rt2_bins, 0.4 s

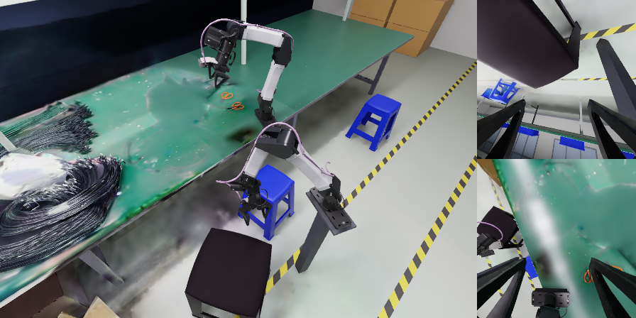R 275 -348 314, 44 2 -90, 0 -100 -2, 90. L 264 186 -110, 8 48 -87, -98 -14 -16, 90. Camera 520 689 895, -23 -65 -73, -94 34 -1

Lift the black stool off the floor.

0 128 128 128 128 128 128 0 112 120 85 143 137 93 0
